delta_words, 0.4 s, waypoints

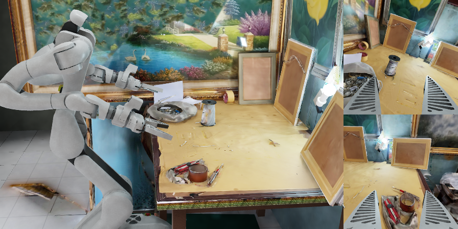R -15 616 1474, 92 38 11, 12 -2 -99, 119. L -71 592 2002, 94 33 12, 23 -30 -92, 119. Base. Camera 823, 0 34 94, 100 0 0

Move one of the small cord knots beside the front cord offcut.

R right 0 L right 0 close 1 B519498500
